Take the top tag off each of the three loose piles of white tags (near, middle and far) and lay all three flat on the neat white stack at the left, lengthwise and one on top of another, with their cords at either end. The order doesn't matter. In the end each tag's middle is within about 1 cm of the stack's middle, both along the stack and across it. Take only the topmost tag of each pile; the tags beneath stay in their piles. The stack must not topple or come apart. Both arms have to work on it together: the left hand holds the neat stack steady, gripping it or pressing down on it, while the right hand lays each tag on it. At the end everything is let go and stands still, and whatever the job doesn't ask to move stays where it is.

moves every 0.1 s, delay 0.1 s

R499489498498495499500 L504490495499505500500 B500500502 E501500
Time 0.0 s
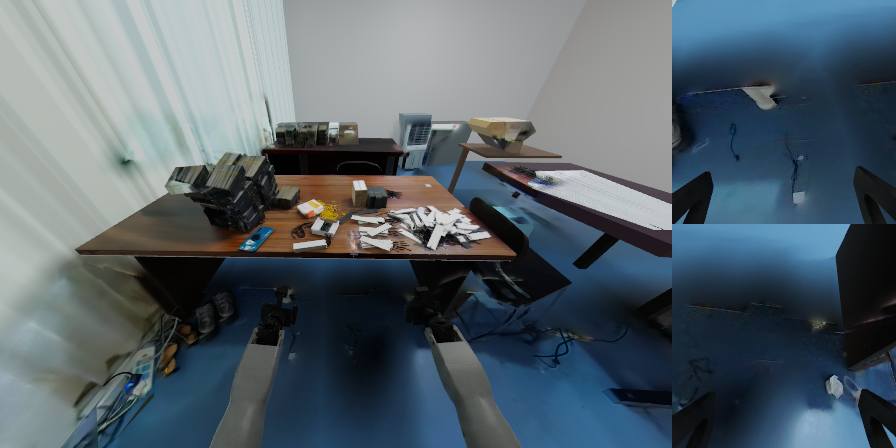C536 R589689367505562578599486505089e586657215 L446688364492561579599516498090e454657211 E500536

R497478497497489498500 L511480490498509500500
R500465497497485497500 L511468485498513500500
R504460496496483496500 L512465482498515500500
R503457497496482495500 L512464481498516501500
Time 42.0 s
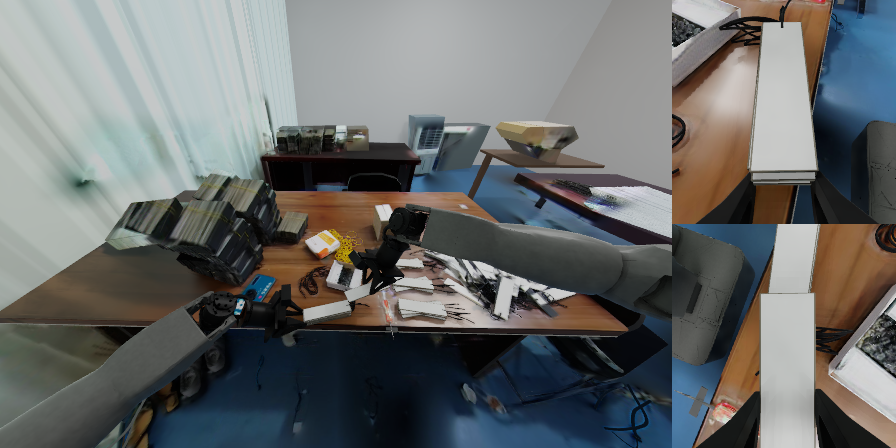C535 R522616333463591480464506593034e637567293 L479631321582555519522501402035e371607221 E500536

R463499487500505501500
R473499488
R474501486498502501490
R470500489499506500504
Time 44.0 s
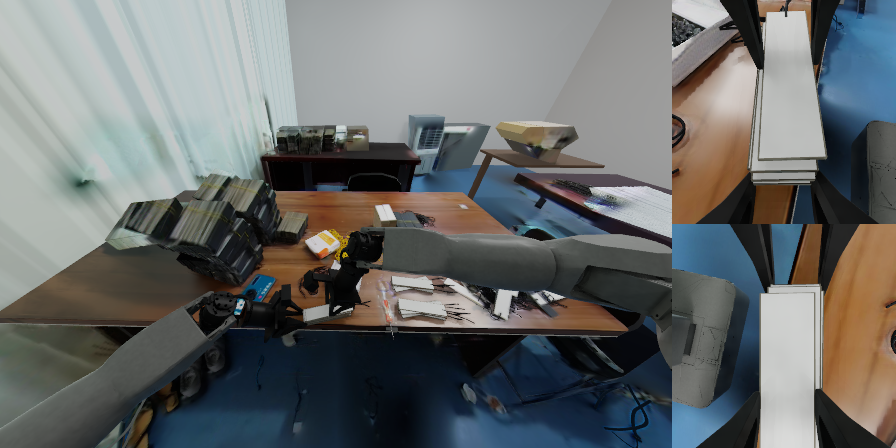C535 R495624323462591484476507597034e621569304 L479631321582555519522501402035e371607221 E500536

R498497500
R498497500500500501504
R498497499
R498498500
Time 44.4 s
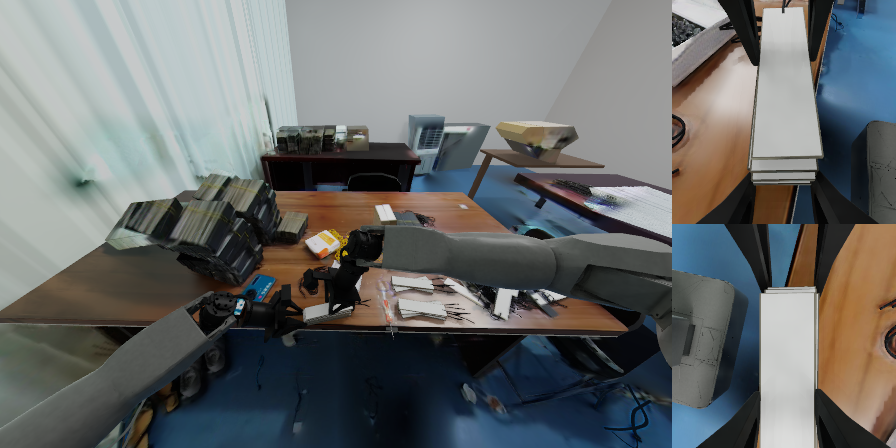C535 R495623324461591485477507597034e621568304 L479631321582555519522501402035e371607221 E500536

hold
R500500500500500500490
R500499499
R499501499500500500504
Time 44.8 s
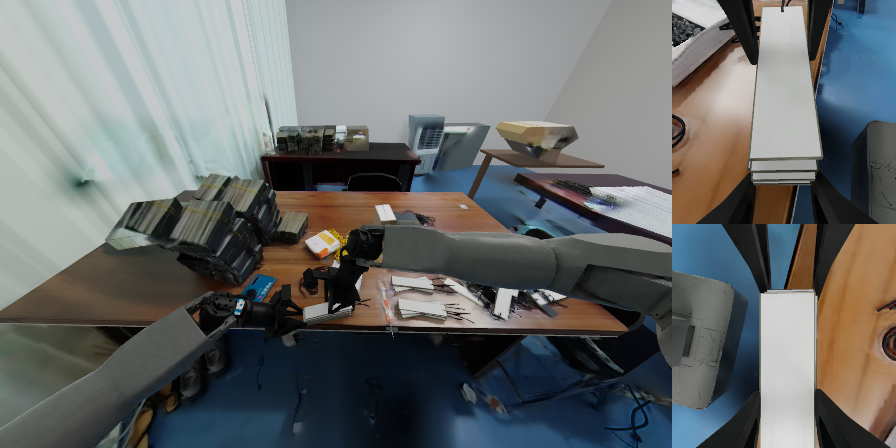C535 R495623324461591485477506597034e620568304 L479631321582555519522501402035e371607221 E500536

R498502500
R497504500
R498505500
R499504500
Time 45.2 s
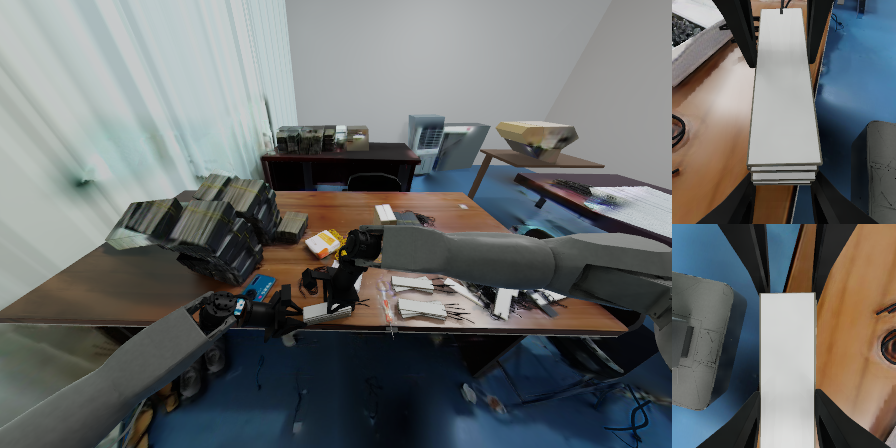C535 R494623324461591485476506597034e620568305 L479631321582555519522501402035e371607221 E500536

R500503500e500496500
Re501496500
hold
R500499501500501500490
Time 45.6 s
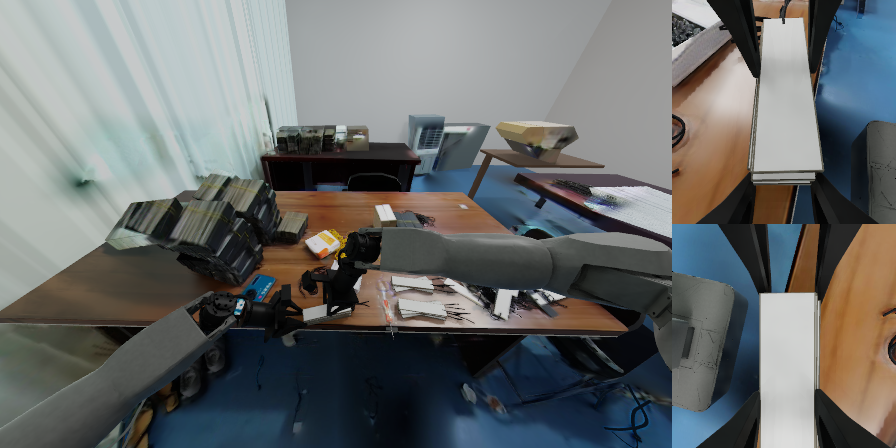C535 R494625323461591484476507597034e620568305 L479631321582555519522501402035e371607221 E500536

hold
R501500500500500500504
hold
hold
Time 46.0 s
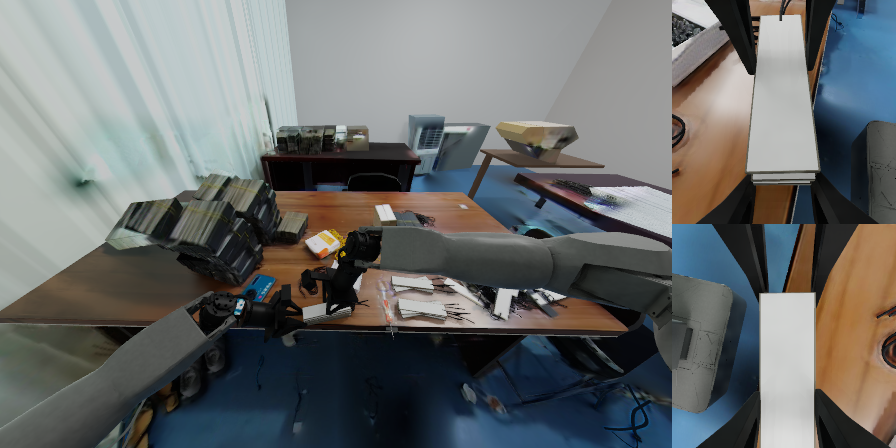C535 R493624324460591485476506597034e620568305 L479631321582555519522501402035e371607221 E500536

R501500500500501500517
R501500500500500500517
R500500500500500500511
hold
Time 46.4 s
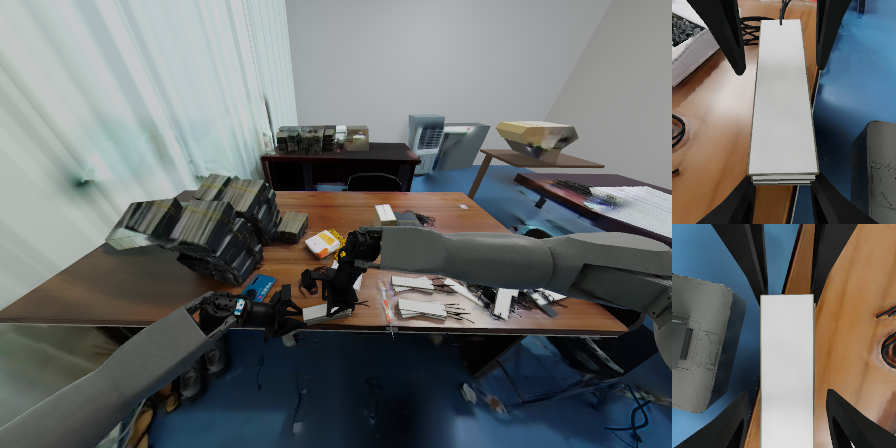C535 R493624324460591485477506597049e620568305 L479631321582555519522501402035e371607221 E500536

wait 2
R500495500
R500490500
R507480502
R512469504
R521467508
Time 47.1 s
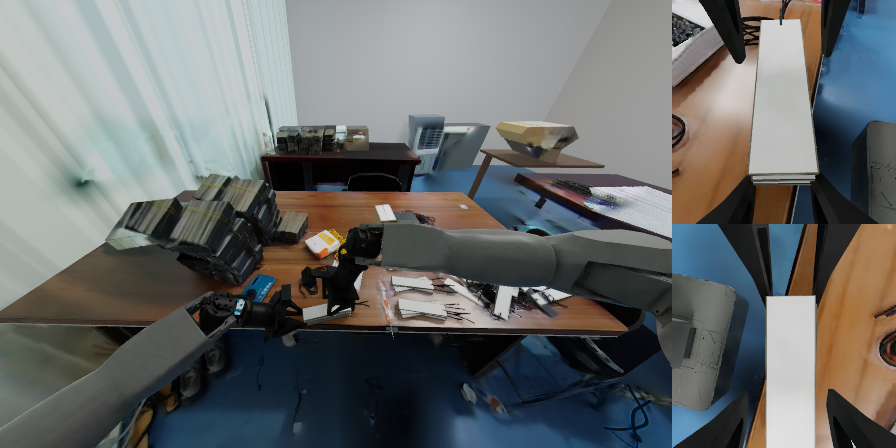C535 R494620323460590484476507597049e621565305 L479631321582555519522501402035e371607221 E500536

R528470510e522472489
R519483506e516480492
R508492504
hold
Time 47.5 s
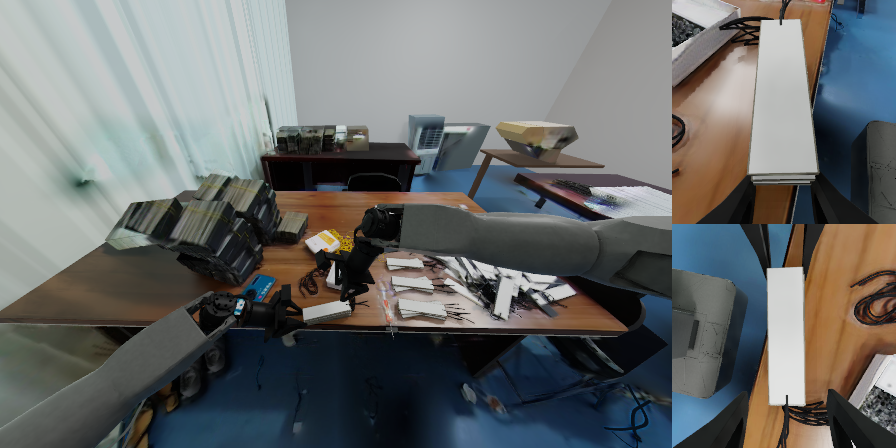C535 R502610327460591486478505597049e627557302 L479631321582555519522501402035e371607221 E500536

R498501498
R498501498
R499500498
hold
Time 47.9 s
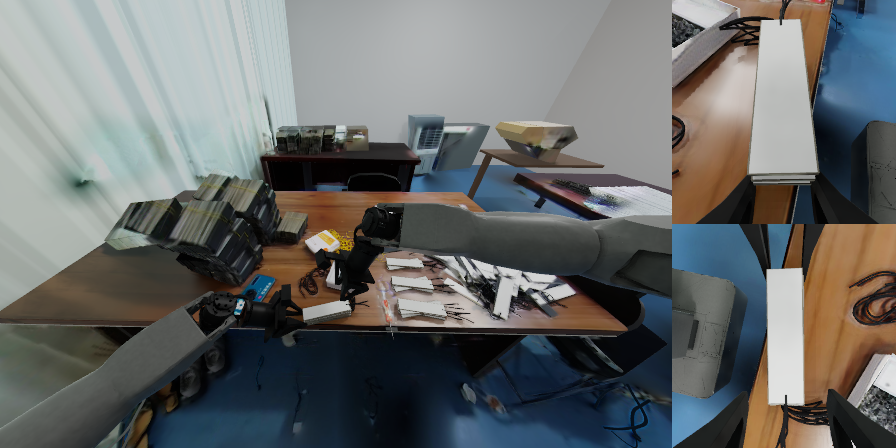C535 R502610327460591486478505597049e627557302 L479631321582555519522501402035e371607221 E500536

hold
hold
hold
L500500500500500500516
L500500500500500500516
